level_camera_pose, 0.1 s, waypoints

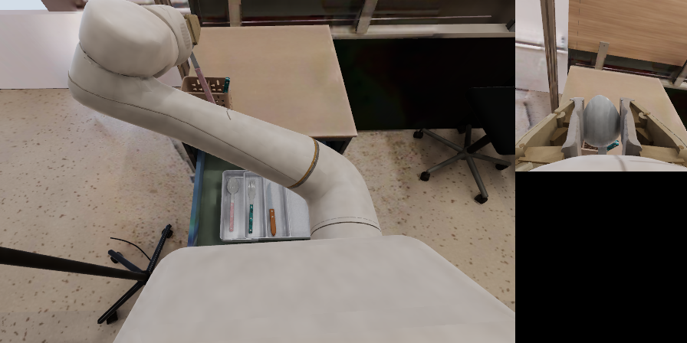R -153 289 481, 6 36 93, 98 -19 1, 37. Camera 1454, 0 89 46, 100 0 0
R462572370506536593598481501037

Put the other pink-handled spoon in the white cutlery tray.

R462575371506535594598481501000
